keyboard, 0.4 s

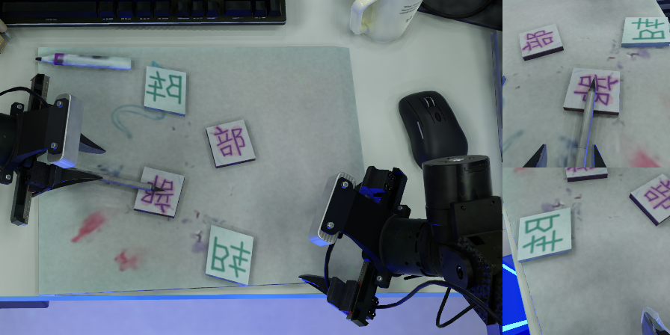R 155 806 234, -66 71 24, 34 0 94, 89. L -107 824 325, 85 52 -1, -5 7 -100, 28. Camera 874, 9 93 37, 100 -9 0

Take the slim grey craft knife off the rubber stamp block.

R> a1 f1 q1 L> f2 e1 x1
